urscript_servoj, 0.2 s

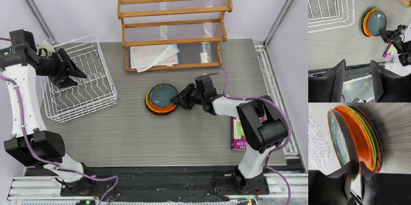R joints 22 102 49 11 -20 68, 363 -58 59, 52 59 -62, -36 -51 -78, 11. L joints 17 93 110 -84 32 -18, 321 294 307, 47 -43 -77, 31 -74 60, 42. Camera -154 5 958, 49 3 -87, 0 -100 -4
servoj([0.3891, 1.7853, 0.8594, 0.1972, -0.3464, 1.1946]) # right
rq_move(223) # right
servoj([0.2890, 1.6229, 1.9202, -1.4575, 0.5671, -0.3212]) # left
rq_move(136) # left

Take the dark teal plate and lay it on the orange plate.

servoj([0.3883, 1.8100, 0.8592, 0.2246, -0.3456, 1.1913]) # right
rq_move(180) # right
servoj([0.2887, 1.6221, 1.9247, -1.4544, 0.5677, -0.3237]) # left
rq_move(137) # left
